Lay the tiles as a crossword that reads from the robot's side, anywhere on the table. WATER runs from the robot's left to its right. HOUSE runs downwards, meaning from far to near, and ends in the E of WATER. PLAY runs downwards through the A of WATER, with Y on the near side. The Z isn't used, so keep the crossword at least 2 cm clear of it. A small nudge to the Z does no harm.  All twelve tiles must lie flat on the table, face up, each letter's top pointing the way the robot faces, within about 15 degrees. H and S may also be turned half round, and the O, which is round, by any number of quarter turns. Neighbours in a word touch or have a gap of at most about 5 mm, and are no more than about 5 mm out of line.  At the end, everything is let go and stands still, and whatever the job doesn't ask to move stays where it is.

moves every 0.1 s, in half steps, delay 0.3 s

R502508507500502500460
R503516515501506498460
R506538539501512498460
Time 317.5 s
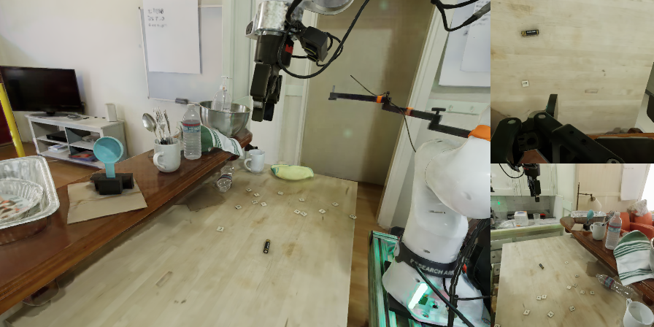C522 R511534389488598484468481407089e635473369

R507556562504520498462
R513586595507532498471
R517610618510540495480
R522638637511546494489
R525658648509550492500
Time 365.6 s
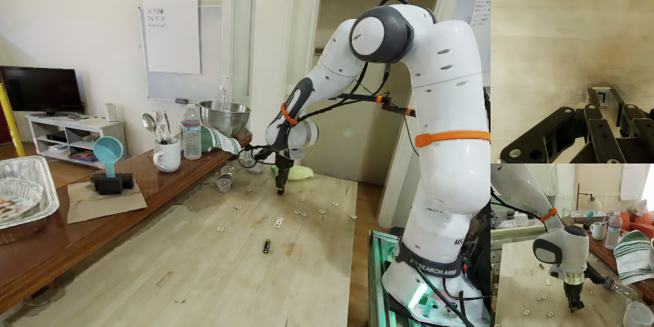C522 R544629488500600500539500592017e583484409

R502442457501442498490
R500464439501418498490
R499480425500398497490
R494486415500382497490
R492488411501372498490
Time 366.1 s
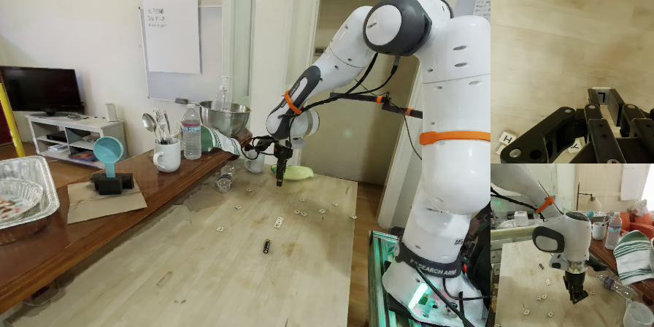C522 R542619487499600501520500598017e587481405

R491486413502366501490
R491486413502364501490
R492486417503364503490
R491486418506364502490
R493486420506364502490
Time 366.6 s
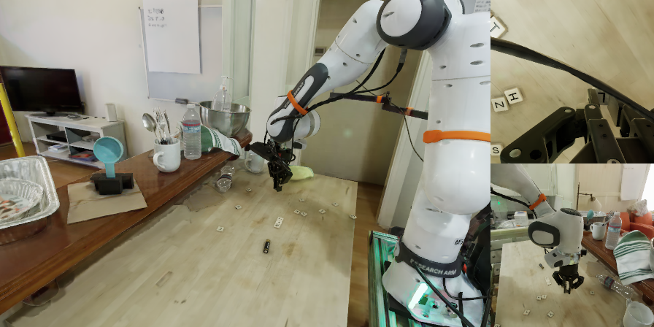C522 R538618474500600498447502585017e591478401

R491488421506362502490
R490488420505362504490
R488490421505362504490
R488496421506362505490
R489502424506362505490
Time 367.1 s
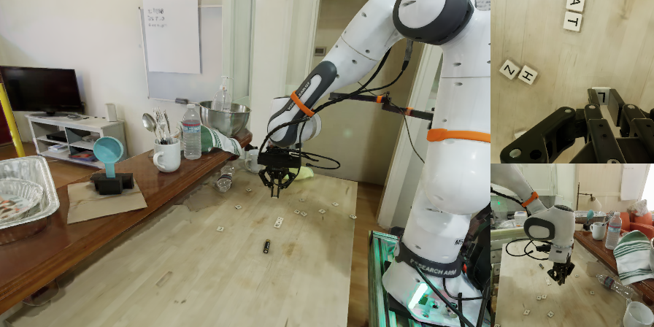C522 R534618460501600497401502515017e594476396

R490516428506372505490
R494530434506380505490
R496538446507402504490
R497542458506418502490
R499538473506444502490
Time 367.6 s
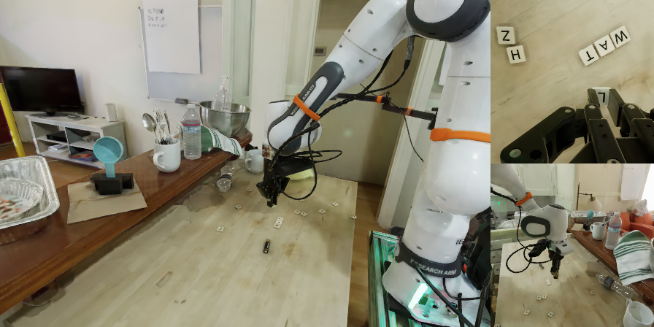C522 R530619447501600496424499435017e594475393

R500530484506462502490
R501520493506478502490
R501510498506486502490
R501504498506492502490
R500500500506494502490
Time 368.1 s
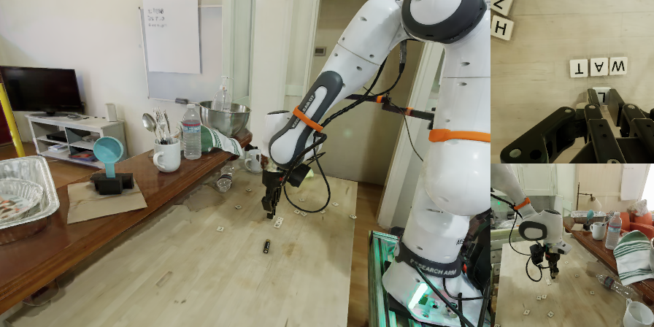C522 R529626440501600497456498410017e591475393

R500500500506496502490
R500500500506496502490
hold
R504500498
R506498500
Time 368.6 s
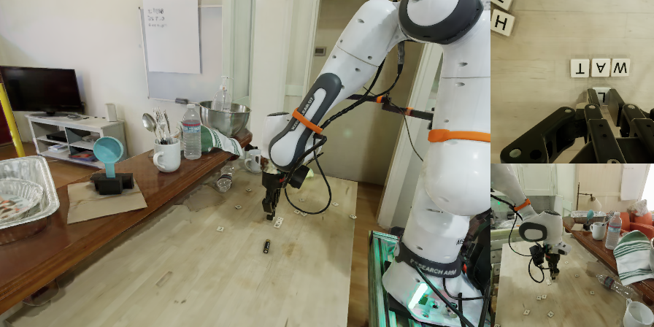C522 R529627440501600498460498408017e591476394

R504496501
R503496503
R502494501
R501494498
R500496497
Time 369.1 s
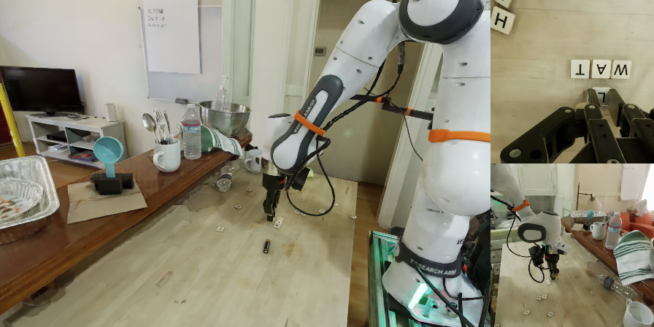C522 R529627440501600499462500408017e590476393

R500496497
hold
hold
hold
hold
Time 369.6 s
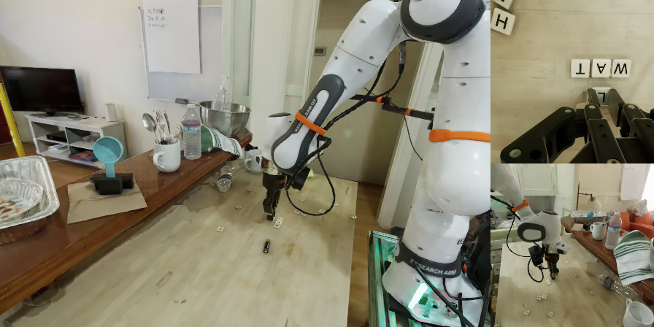C522 R529627440500600500461500408017e591476393

hold
R502506501
R502512501
R502516501
R500518500
R502518501
R500518503
R500518503
R500516503
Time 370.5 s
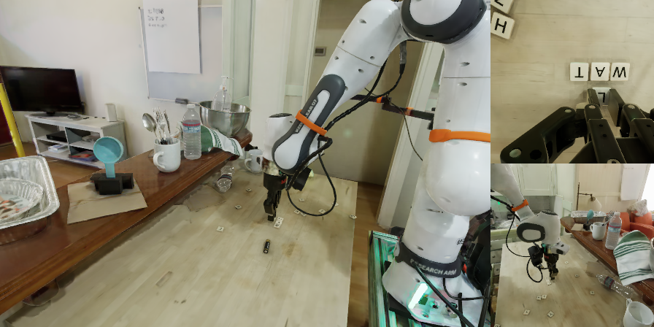C522 R530627439501600499460500408017e591475393

R500516503
R499514504
R498514506
R496512507
R496512507
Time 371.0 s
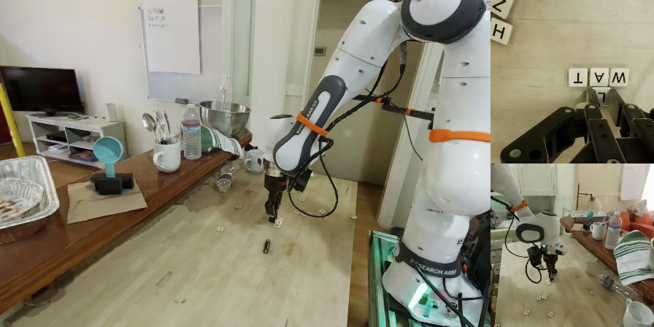C522 R531628439501600499460500408017e591475393

R496512507
R496510505
R496506505
R496502505
R496498505
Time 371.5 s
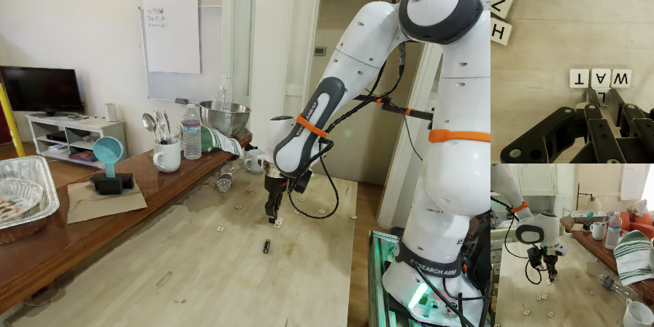C522 R531629439501600500460500408017e590476394

R496498505
hold
hold
hold
hold
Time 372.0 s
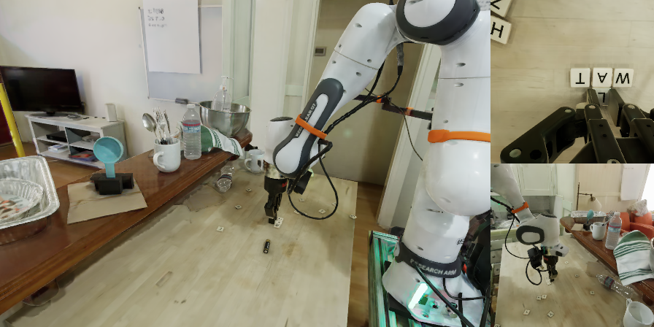C522 R530629439501600500460500408017e590476394

hold
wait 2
R501498496500498500522
R501498496500498500522
R501496496500500500522
R501494496500500500513
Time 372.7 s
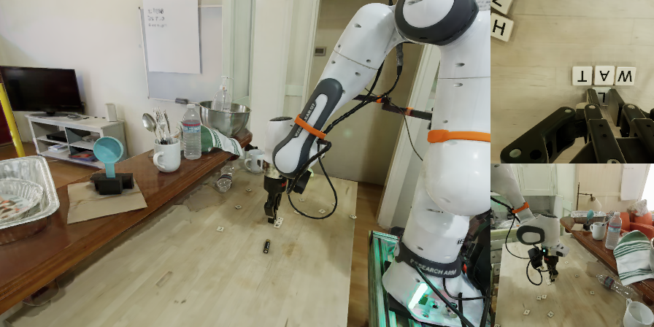C522 R530629440500600500460500408017e589476394

R501490496
R501488496
R501480496
R501474496
R501454496
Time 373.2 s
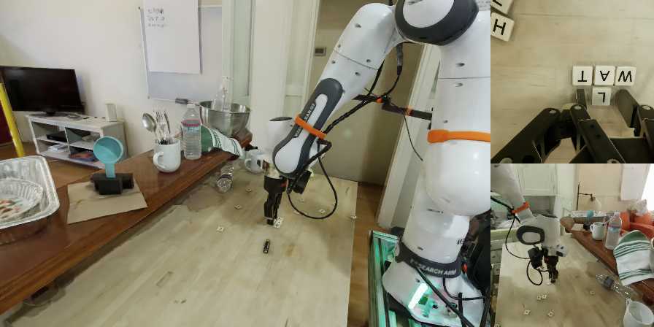C522 R530629440500600500461500408039e590476394

R502438494
R488430490
R476430485500496500500
R446446474500494500500
R419464465501490498500
R380486452500488497500
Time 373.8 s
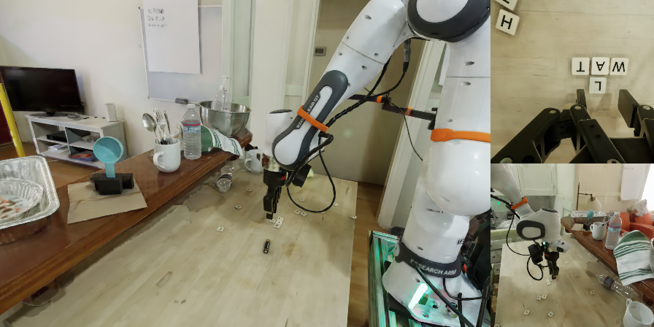C522 R529623440500600500461500408039e593475392

R351502446500488497500
R339528445500488494500
R337548450500488494500
R360562461500492494500
R382568472500494494500
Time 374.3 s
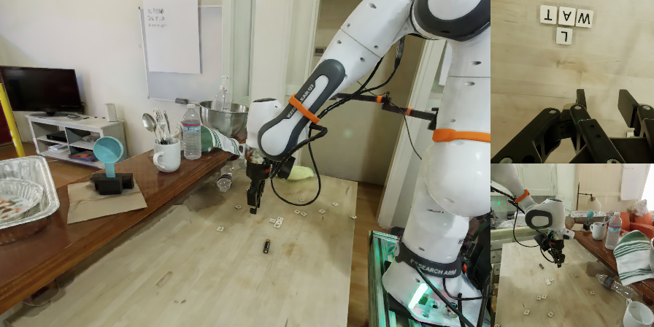C522 R511616434498600500470500405039e591475390

R420558486501498493500
R444544494
R469524499504502495500
R483510501504504495500
R493502499504504495500
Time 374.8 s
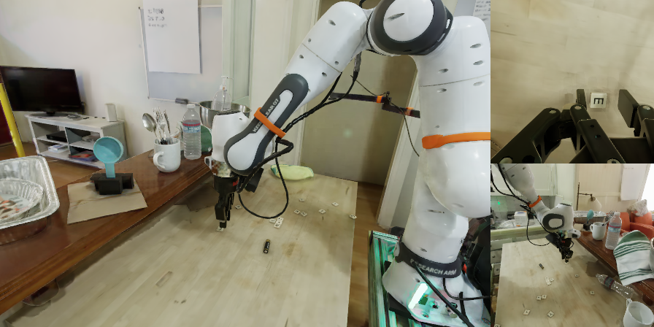C522 R489624426499600499478498403039e574483394

R497498497504504495500
R497498497504504495500
R498500496504504495500
hold
hold
